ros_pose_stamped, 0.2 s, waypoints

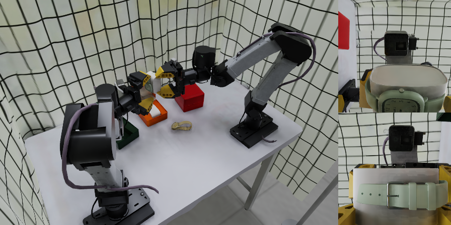R 211 6 246, 26 97 -1, -2 -1 -100, 60. L 223 41 231, 20 -98 3, 3 3 100, 94. Camera -374 388 750, 59 -43 -68, -59 -81 0
right_pose: {position: {x: 0.2115, y: 0.0059, z: 0.2456}, orientation: {x: -0.705, y: 0.098, z: -0.088, w: 0.697}}
right_gripper: {position: 0.0597}
left_pose: {position: {x: 0.2235, y: 0.0405, z: 0.2314}, orientation: {x: 0.693, y: 0.083, z: 0.056, w: 0.714}}
left_gripper: {position: 0.0935}

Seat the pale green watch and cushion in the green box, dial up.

right_pose: {position: {x: 0.2115, y: 0.0059, z: 0.2455}, orientation: {x: -0.706, y: 0.099, z: -0.087, w: 0.696}}
right_gripper: {position: 0.0497}
left_pose: {position: {x: 0.2300, y: 0.0319, z: 0.2429}, orientation: {x: 0.686, y: 0.079, z: 0.067, w: 0.720}}
left_gripper: {position: 0.0940}
